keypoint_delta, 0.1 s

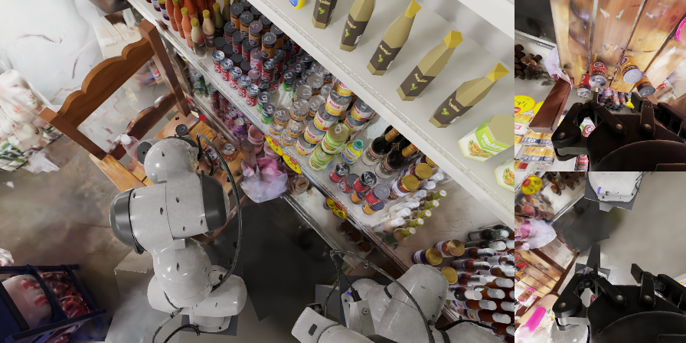R 143 878 -153, -9 100 -1, 13 0 -99, 72. L -251 1152 449, 22 90 37, -89 3 46, 72. Camera 1335, 0 95 30, 100 0 0

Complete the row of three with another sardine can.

R500500500501500496500500504 L465523517490496500488501518
